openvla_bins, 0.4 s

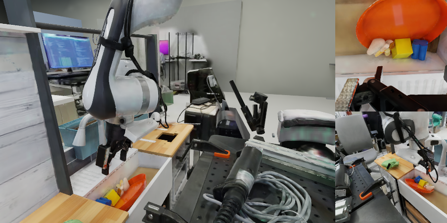R -174 183 628, -16 94 31, -37 23 -90, 89. Camera 518, 0 -96 -29

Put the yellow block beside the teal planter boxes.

119 159 141 124 142 134 148
